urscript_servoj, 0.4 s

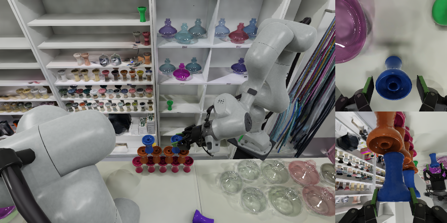R joints 87 -10 -2 -145 -77 134 -59, 175 18 457, 72 30 -63, -39 92 0, 54. L joints 32 1 -42 -153 0 154 -40, 408 400 282, 0 0 -100, 50 -87 0, 80. Camera -206 473 1136, 53 -55 -65, -72 -69 0
servoj([1.5110, -0.1736, -0.0380, -2.5383, -1.3370, 2.3471, -1.0382]) # right
rq_move(97) # right
servoj([0.5569, 0.0216, -0.7378, -2.6788, 0.0028, 2.6878, -0.6911]) # left
rq_move(23) # left

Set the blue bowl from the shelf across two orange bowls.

rq_move(213) # right
servoj([0.5568, 0.0109, -0.7379, -2.6843, 0.0068, 2.6855, -0.6900]) # left
rq_move(22) # left
